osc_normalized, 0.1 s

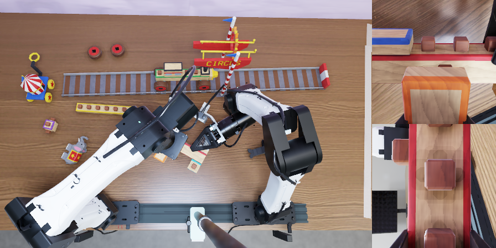R 192 -25 143, -48 85 -22, 21 -13 -97, 31. L 194 50 226, 15 -12 -98, -49 -87 3, 31. Camera 40 21 912, 28 -2 -96, 0 -100 2

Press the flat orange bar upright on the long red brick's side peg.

[0.000, 0.000, 0.000, 0.000, 0.000, 0.000, 1.00, 0.015, -0.038, -0.011, -0.001, -0.004, 0.001, 1.00]
